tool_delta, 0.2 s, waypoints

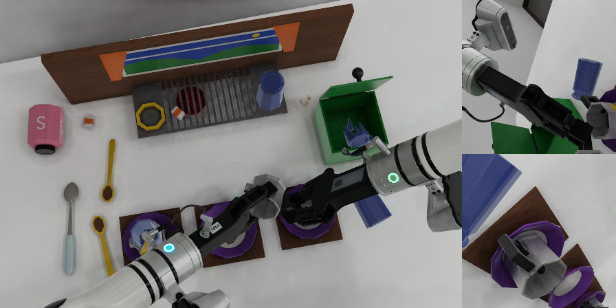R 94 821 168, -71 68 -16, -28 -49 -83, 28. L 44 819 175, 71 41 57, -22 90 -38, 50. Camera 929, 0 96 29, 100 0 0

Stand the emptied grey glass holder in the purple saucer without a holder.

R500500500500500500512 L500500500500500500458
